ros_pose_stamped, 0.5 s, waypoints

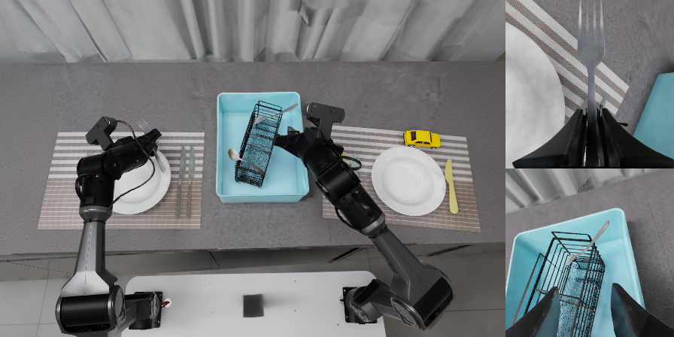R 365 -105 243, 76 14 -63, -6 -96 -28, 37. L 385 260 133, 58 -21 -79, 45 -73 52, 6. Camera -4 24 958, 37 -3 -93, -3 -100 2
right_pose: {position: {x: 0.3653, y: -0.1054, z: 0.2432}, orientation: {x: -0.900, y: 0.086, z: -0.412, w: 0.118}}
right_gripper: {position: 0.0366}
left_pose: {position: {x: 0.3846, y: 0.2598, z: 0.1335}, orientation: {x: 0.895, y: 0.309, z: 0.252, w: 0.202}}
left_gripper: {position: 0.0064}

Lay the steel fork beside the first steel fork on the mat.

right_pose: {position: {x: 0.3748, y: -0.1217, z: 0.2291}, orientation: {x: -0.923, y: 0.097, z: -0.363, w: 0.087}}
right_gripper: {position: 0.0365}
left_pose: {position: {x: 0.3594, y: 0.4603, z: 0.0731}, orientation: {x: 0.954, y: 0.057, z: 0.288, w: 0.067}}
left_gripper: {position: 0.0000}
